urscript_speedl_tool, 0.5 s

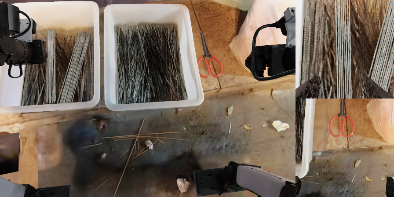R 326 440 265, -5 89 46, 99 0 11, 94. L -321 607 360, -5 90 44, 99 0 11, 48. Camera 743, 6 94 34, 100 -6 0

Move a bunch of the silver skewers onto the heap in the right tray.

speedl(in_tool([0.000, 0.000, 0.000, 0.00, 0.00, 0.00]), a=5) # right
rq_move(0) # right
speedl(in_tool([-0.034, 0.005, 0.105, 0.00, 0.00, 0.00]), a=5) # left
rq_move(126) # left
